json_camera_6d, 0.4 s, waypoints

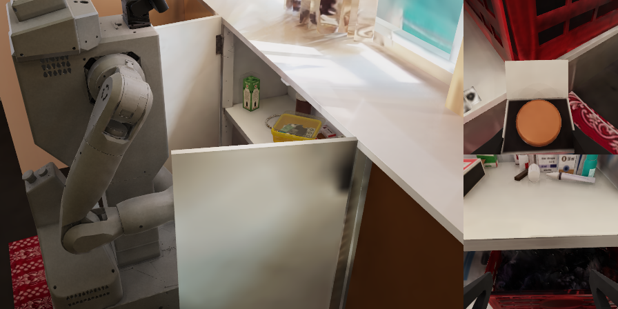R 147 134 1713, 86 11 49, 36 54 -76, 88. L 72 377 2071, 86 50 7, -25 55 -80, 39. Camera 1613, 0 -83 -56
{"right": {"position": [0.147, 0.134, 1.713], "rotation": [0.348, -0.832, -0.432, 0.363, 0.544, -0.756], "gripper": 0.088}, "left": {"position": [0.072, 0.377, 2.071], "rotation": [0.435, -0.671, -0.600, -0.252, 0.549, -0.797], "gripper": 0.039}}

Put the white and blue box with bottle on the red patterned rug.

{"right": {"position": [0.147, 0.134, 1.713], "rotation": [0.348, -0.832, -0.432, 0.363, 0.544, -0.756], "gripper": 0.088}, "left": {"position": [0.082, 0.382, 2.067], "rotation": [0.414, -0.681, -0.604, -0.259, 0.548, -0.795], "gripper": 0.033}}
